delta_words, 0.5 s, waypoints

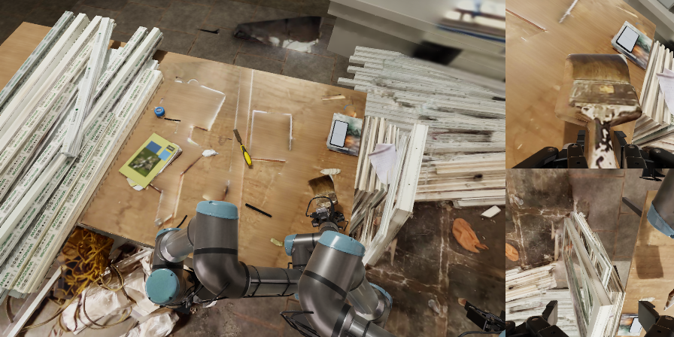R 641 836 -35, 12 88 47, -97 0 25, 88. L 337 1172 335, 25 75 61, 90 -41 13, 35. Camera 1358, 0 90 43, 100 0 0

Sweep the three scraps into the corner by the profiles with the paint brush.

L left 79 up 40 near 27 tipnear 26 ccw 27 tipright 28 close 35
